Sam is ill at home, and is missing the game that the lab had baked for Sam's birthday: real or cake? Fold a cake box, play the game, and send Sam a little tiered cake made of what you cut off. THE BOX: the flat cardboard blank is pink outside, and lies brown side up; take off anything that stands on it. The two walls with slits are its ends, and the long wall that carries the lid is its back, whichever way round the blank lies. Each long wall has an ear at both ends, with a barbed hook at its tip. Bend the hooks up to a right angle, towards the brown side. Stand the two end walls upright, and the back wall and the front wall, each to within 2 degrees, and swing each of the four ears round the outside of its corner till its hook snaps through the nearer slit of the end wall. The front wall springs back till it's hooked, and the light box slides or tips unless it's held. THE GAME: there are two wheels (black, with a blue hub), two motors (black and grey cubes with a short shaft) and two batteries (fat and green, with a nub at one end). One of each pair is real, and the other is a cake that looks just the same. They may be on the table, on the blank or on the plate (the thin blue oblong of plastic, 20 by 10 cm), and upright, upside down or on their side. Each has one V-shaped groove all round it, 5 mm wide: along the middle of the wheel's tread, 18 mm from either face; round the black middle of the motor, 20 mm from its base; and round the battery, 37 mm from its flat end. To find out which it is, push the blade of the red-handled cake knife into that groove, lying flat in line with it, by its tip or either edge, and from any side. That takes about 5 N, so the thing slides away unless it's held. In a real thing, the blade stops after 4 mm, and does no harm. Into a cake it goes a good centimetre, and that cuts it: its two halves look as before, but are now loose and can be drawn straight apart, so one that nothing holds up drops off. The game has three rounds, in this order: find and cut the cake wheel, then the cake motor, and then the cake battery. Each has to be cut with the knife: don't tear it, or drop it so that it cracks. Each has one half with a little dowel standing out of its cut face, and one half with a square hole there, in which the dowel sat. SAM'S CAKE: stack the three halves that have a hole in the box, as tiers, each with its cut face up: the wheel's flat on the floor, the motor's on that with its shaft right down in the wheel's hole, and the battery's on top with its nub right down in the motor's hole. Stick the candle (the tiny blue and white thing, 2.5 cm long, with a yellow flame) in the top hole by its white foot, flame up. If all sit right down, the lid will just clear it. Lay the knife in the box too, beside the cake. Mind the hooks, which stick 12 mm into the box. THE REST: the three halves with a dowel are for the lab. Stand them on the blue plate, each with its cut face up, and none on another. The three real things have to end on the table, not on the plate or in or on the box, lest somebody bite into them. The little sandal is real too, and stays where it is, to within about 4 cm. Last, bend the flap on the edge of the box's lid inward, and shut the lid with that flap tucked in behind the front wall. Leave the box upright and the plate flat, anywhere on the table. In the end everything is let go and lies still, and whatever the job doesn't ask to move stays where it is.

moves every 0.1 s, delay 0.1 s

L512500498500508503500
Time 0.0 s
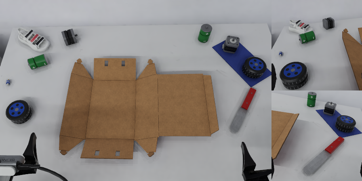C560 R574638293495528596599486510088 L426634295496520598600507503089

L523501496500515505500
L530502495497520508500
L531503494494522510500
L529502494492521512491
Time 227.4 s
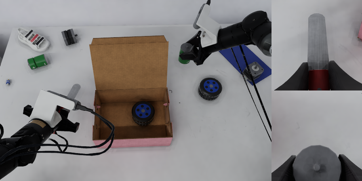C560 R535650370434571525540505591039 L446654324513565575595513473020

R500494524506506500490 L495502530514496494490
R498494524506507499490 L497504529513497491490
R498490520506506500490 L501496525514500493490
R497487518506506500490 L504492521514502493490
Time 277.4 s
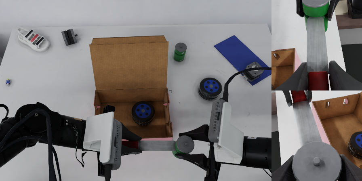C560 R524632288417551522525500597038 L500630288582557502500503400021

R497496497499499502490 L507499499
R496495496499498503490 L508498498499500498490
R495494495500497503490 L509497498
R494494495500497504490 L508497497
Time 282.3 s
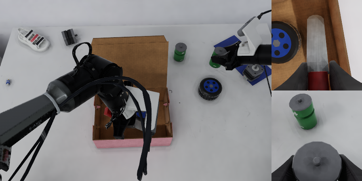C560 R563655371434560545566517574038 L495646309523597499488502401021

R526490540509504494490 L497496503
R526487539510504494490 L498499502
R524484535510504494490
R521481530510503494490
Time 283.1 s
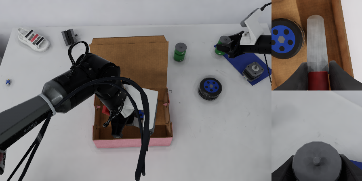C560 R571662388438558552569509572038 L494644310523597502488505401021

R513471516509503495490
R512473512508503495490
R511475509507502495490
R510477508507502495490
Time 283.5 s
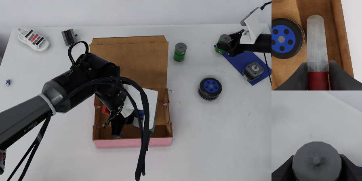C560 R573664391438558553569508572038 L494644310523597502488505401021

R510479507507502495490
R510481506507502495490
R510480506506502495490
R510480506506503496490
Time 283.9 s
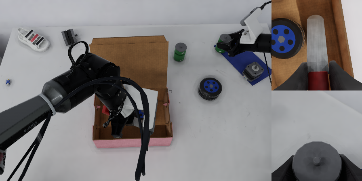C560 R573664392438557554569506572038 L494644310523597502488505401021

R510480506505503496490
R510480505505503495490
R509480505505503495490
R509480505505503495490
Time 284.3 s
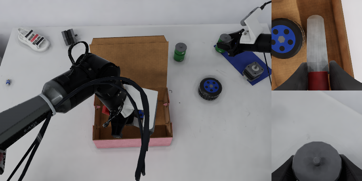C560 R573664392438557554569506572038 L494644310523597502488505401021

R508481504505502496490
R506482503504501497490
R503484502504500498490
R500489501
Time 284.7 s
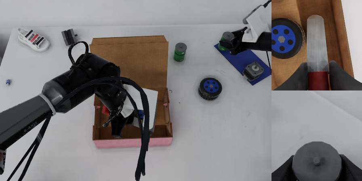C560 R575661393442558557571502571038 L494644310523597502488505401021

R499494501
R499498500
hold
hold
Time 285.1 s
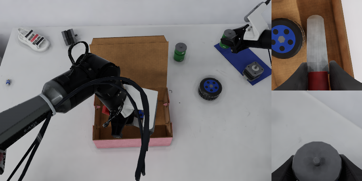C560 R575659393442557558571500571038 L494644310523597502488505401021

L501500500500500500481
L500500500500500500481
R499503501 L508508501499500502481
R499506501 L515516502498501505490
R500509501 L520522503497501507490
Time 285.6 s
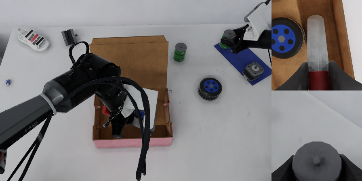C560 R575660393442557558570500571038 L495645310521598502489504401020

R500512501 L523524502497501507490
R499513500 L514521500498501505490
R499513500 L505517499499501503490
R499513500 L497514500
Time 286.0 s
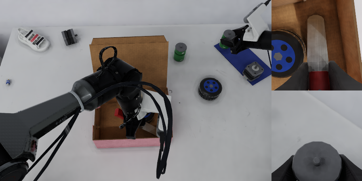C560 R575661393442557558570498571038 L500653311515599499488501401020

R499512500 L492513500
R499510500 L489515500
R499509499 L487517500
R499508499498499501516 L485521500498500502506
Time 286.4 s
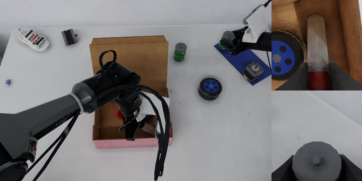C560 R576662393442557559570498571038 L500655312517599501488503401020

R499507499498499501516 L484524500498500503500
R499507500498499501513 L483527500498500504500
R499506499 L485527499498501504500
R499504499 L488526498498501503500
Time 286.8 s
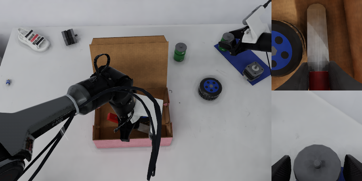C560 R576663394442557558570499571053 L496659312517599501489503401020

R499502498 L490525498498502503500
R502494496 L492524498498502503500
R505488493 L493522497498501502500
R507485493 L494519497498501502500
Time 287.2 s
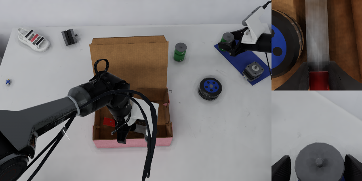C560 R575664393441557557570501571053 L493665313516599501489503401020

R506486494 L495515496497501502500
R505487494 L496511496497501502500
R503490494 L497509496497501502500
R503490494 L497508496498501501500
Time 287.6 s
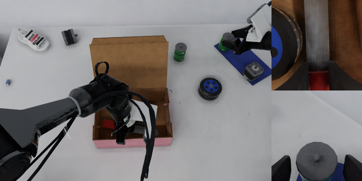C560 R577660392441557557570500571053 L493667313516599501488503401020

R504490494 L497508496
R504490494 L497507495497501502500
R504490494 L497506495497501502500
R503492495 L498505496
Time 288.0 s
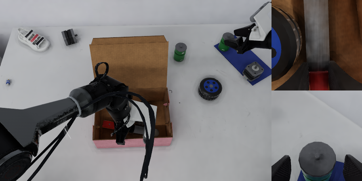C560 R578657391441557557570500572053 L493668313516599501488503401020

R502495496 L499502497
R501497497 L499501498
R500498497 L499499498
R500498498
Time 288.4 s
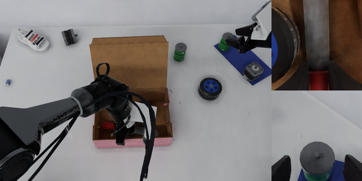C560 R579656390441557557570500572053 L492670313515599500488502401020

R501498498
R501498499
hold
hold
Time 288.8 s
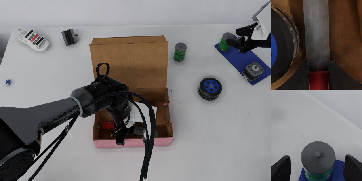C560 R579655390441557557570500572053 L492670313515599500488502401020

hold
hold
hold
hold
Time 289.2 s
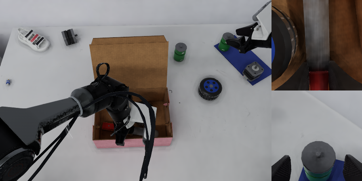C560 R579655390441557557570501572053 L492670313514599499487501401020

hold
hold
L501499501501499500514
L501498502
L501497503
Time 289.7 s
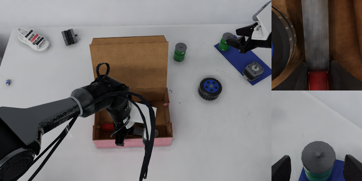C560 R579655390441557557570501572053 L492670312514599498487500401028

L501496504501499499494
L501496505502499499494
L502496505
L501487506
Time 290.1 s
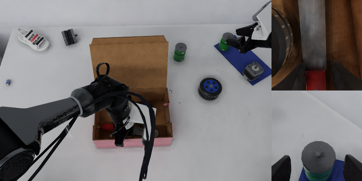C560 R579655390441557557570501572053 L492670312513599497487499401027

L500479508
L499472510
L499469512503500498500
L498469513
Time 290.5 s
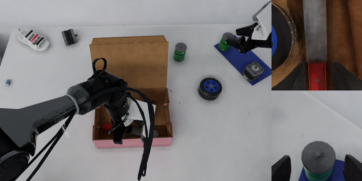C560 R579655390441557557570501572053 L491665312514599497487499401027

L498470513
L498470513
L497470513
L501478511504493497500
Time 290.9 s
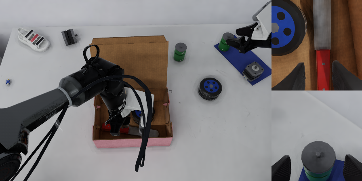C560 R579655390441557557570501572053 L490656315514599497488499401027

L505486510505485494500
L509492509506479491504
L511495509507477490500
L513496510508476489512
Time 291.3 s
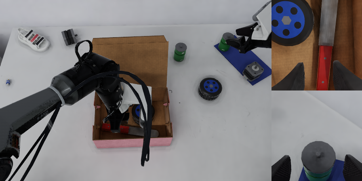C560 R579655390441557557570501572053 L489652316517599501501501400030

L514495511508476488510
L515494510508476488515
L516494510508476488511
L516493511509476487515
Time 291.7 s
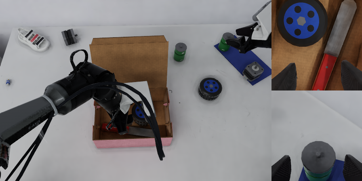C560 R579655390441557557570501572053 L491653316523597511527505404048

L516493512510477487510
L515492514510477488514
L515491515510477488510
L515490515511477488514
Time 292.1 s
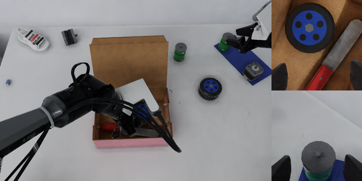C560 R579655390441557557570501572053 L494653316527594522551505414067

L516489515511478487510
L517489515512478487515
L518488514512479487511
L518488514512479486505
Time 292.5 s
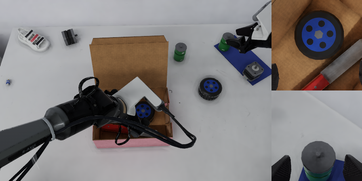C560 R579655390441557557570501572053 L495654317525590535572506431086

L519487513511480486500
L520487512511480485500
L521487511511481486500
L519489509509489489500
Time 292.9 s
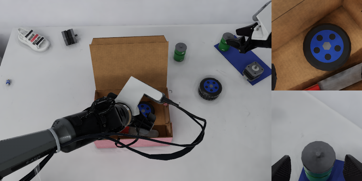C560 R579655390441557557570501572053 L497652319521585549589504454088

L516492507506497492500
L513495505504503496500
L512496504504505497500
L512496503504505497500
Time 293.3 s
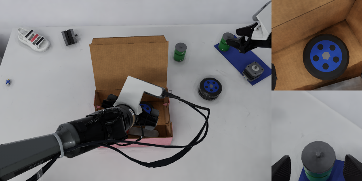C560 R579655390441557557570501572053 L498651320520582554593501464088

L512495504504505497500
L511496503503504498500
L508497502502503499500
L505497501
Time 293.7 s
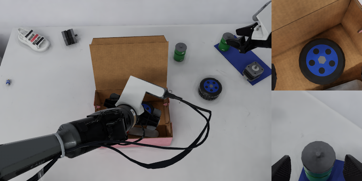C560 R579655390441557557570501572053 L500651321523580555592500461088

L503496501
L502496501
L502497501
L501498501
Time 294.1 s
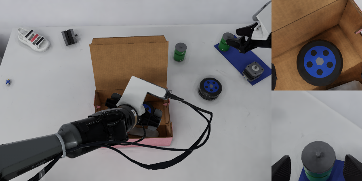C560 R579655390441557557570501572053 L501651321524580555592500460088

hold
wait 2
L501509503
L503519506
L502517506
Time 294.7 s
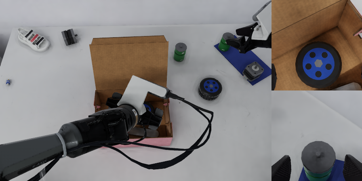C560 R579655390441557557570501572053 L502651322525579556592500460088

L501520506
L499520505
L498521505
L496516503
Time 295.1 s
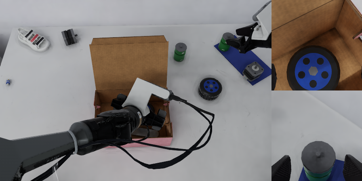C560 R579655390441557557570501572053 L504657323526579556591499459088

L496514503
L495513503
L495513503
L494513503
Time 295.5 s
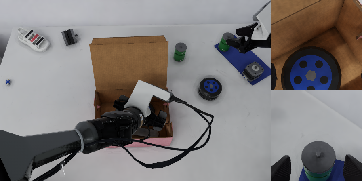C560 R579655390441557557570501572053 L505660324526579556591499458088

L494512503
L493512503
L493510502
L493508501
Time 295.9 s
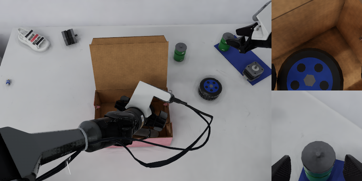C560 R579655390441557557570501572053 L506663325527579556591499458088

L492506500
L492505500
L492504500
L492504500
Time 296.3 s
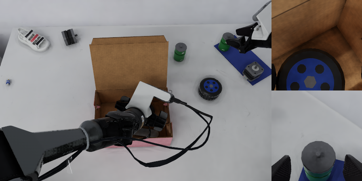C560 R579655390441557557570501572053 L506664326527579556591499458088

L493503500
L495502500
L496501500
L497500501
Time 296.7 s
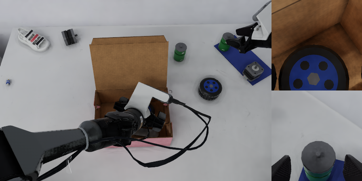C560 R579655390441557557570501572053 L505665325526579555591499459088

L498500501
hold
hold
L500500500500500500460
L500500500500500500460
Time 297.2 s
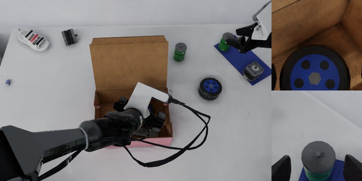C560 R579655390441557557570501572053 L504665325525579555591499459081

L500500500500500500460
L500500500500500500460
L500500500500500500460
L500500500500500500460
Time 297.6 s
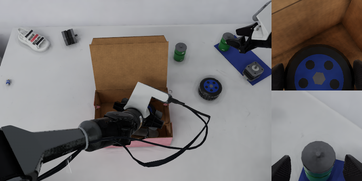C560 R579655390441557557570501572053 L504665325525579555591499459070

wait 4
L500490500
L500480499
L500472500
L502465502
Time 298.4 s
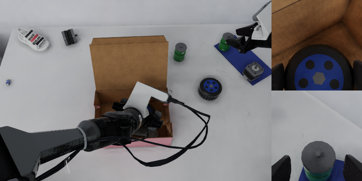C560 R579655390441557557570501572053 L503663325524580554592500460070

L497465496502506499490
L492467489502511499490
L486467482502516499490
L482468478502518500490
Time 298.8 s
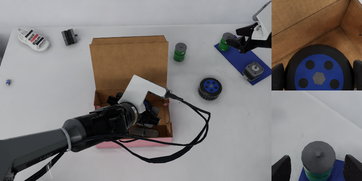C560 R579655390441557557570501572053 L500653323526580553589501455070

L481467476502520500490
L482467476502520500490
L486472480502518500490
L491477484502515499490
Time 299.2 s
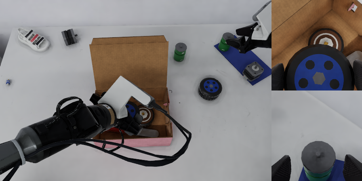C560 R579655390441557557570501572053 L492643314534582547578503438070

L498485493502509498490
L503492499502504497490
L506496503502501496490
L507497505502500496490
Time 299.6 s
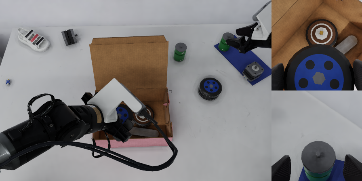C560 R579655390441557557570501572053 L488639310537582543571505430070

L508496506502500496490
L508495506503500496490
L508496506503500496490
L506496505502500497490
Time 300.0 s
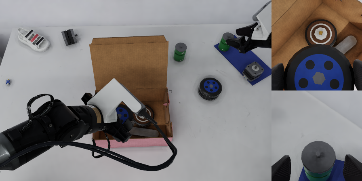C560 R579655390441557557570501572053 L489639310538582543571504430070

L504498503
L502500502
L502500502
L501499502
